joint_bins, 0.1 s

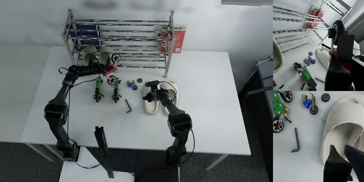R joints 18 93 -55 12 29 -6, 349 -160 92, 39 20 -90, 28 -95 -9, 27. L joints -4 98 -81 -75 53 57, 435 93 288, 47 -81 -35, -63 -58 52, 23. Camera -349 -123 1351, 51 4 -86, 6 -100 -1

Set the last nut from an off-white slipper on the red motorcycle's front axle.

120 132 118 124 144 129 69 128 128 128 128 128 128 0
